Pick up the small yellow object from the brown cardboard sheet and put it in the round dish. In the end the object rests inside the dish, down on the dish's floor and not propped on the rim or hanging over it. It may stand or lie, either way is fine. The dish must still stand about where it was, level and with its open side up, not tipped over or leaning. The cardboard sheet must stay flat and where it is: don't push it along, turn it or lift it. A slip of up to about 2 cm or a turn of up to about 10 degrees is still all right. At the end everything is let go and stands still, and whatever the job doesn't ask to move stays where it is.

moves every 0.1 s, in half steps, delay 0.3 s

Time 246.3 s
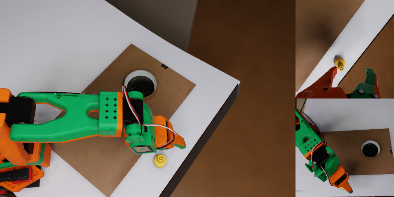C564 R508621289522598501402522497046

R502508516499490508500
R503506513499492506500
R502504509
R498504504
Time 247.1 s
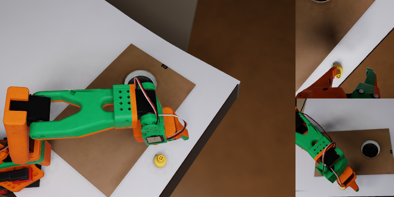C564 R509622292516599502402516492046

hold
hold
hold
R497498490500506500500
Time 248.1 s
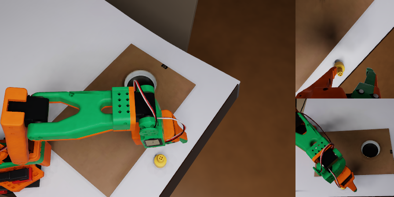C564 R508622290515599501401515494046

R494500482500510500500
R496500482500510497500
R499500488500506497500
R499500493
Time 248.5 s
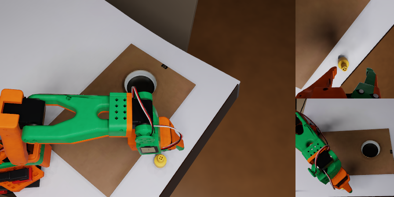C564 R506622287513599500401513498046

R501498494
R503498495
R503498495
R501498494
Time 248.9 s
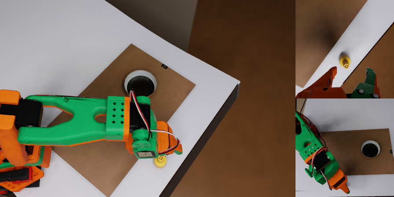C564 R506622287513599500401513499046

hold
hold
hold
hold
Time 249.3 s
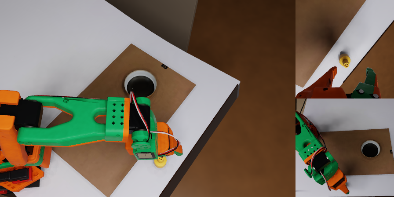C564 R506622286514599500401514500046

R500516500500500503500
R500528500501500507500
R499528498501500507500
R499520498
R497516500
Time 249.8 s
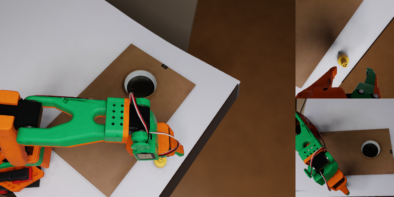C564 R507624286514599500401514500046

R498518501
R498518501
R497518500501500504500
R497516500
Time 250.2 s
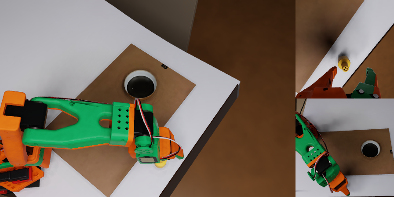C564 R507627286513599500401513501046

R498516501
R500510500
R499504498
hold
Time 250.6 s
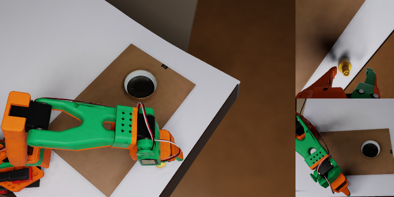C564 R507630286513599500401513501046

hold
R498508501
R498514501
R498510501
R498504501
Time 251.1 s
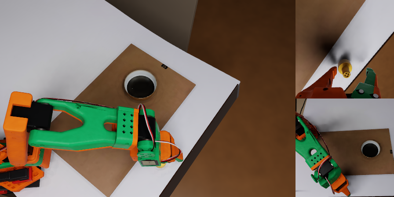C564 R507631286512599500401512501046

hold
hold
R498502501501500502465
R498502501501500502465
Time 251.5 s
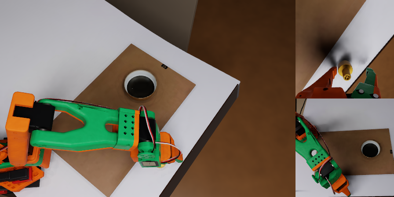C564 R507632286512599500401512501046

R500500500500500500476
R500500500500500500489
R500500500500500500489
R500500500500500500489
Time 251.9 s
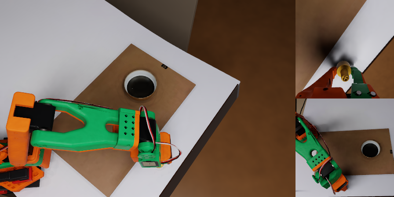C564 R507632286512599500401512501023

R500474500
R500446500
R504428518500492500490
R508420537499484496490
R506450556501474494490
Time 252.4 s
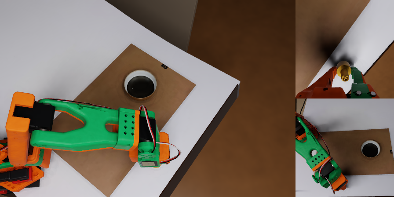C564 R505629286507600500400507501023

R505482570501468494490
R500494548500478497490
R497494548500478497490
R491498563500472500490
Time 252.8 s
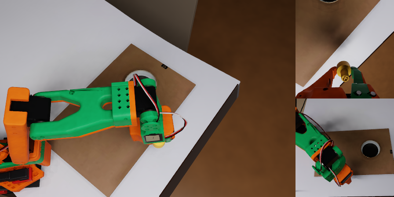C564 R507618295511599502402511486023

R492498552500476500490
R489498547500478497490
R483498562500472497490
R485498552502476499490
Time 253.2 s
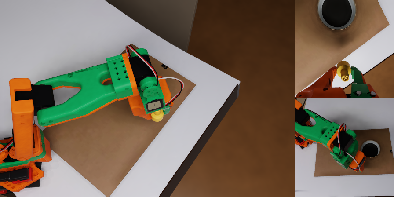C564 R506618305511599504405512470023

R488504540500482500490
R484510541500482500490
R483510539500482500490
R488508530502486499490
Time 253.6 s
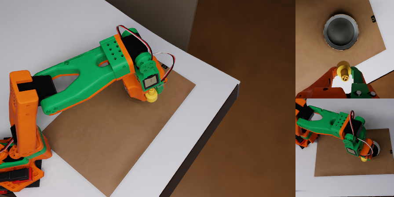C564 R503619315511599505411512456023

R493504521502490499490
R492504516500492500490
R492508516500492500490
R492506516500492500490
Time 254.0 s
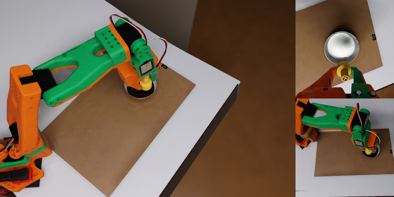C564 R500620322511599507416513447023

R493506513500494500490
R491506515500492500490
R493508513500492500490
R494506512
